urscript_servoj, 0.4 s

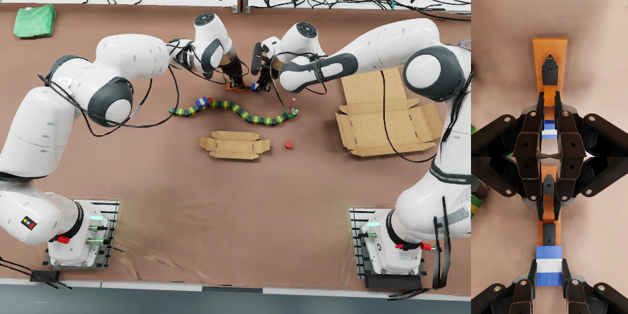R joints 0 52 37 -101 -24 156 -42, 563 -87 26, 3 36 -93, 100 -8 -1, 29. L joints -34 57 -7 -75 -19 141 -110, 568 -17 27, -5 -34 -94, 100 -9 -2, 13. Camera -142 -15 1094, 35 1 -94, 2 -100 -1
servoj([-0.0069, 0.9110, 0.6494, -1.7608, -0.4132, 2.7228, -0.7410]) # right
rq_move(172) # right
servoj([-0.5921, 0.9863, -0.1259, -1.3173, -0.3307, 2.4564, -1.9218]) # left
rq_move(219) # left

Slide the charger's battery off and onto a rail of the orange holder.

servoj([-0.0267, 0.9759, 0.6988, -1.7382, -0.3995, 2.7837, -0.7829]) # right
rq_move(255) # right
servoj([-0.5961, 0.9858, -0.1260, -1.3160, -0.3317, 2.4583, -1.9222]) # left
rq_move(254) # left
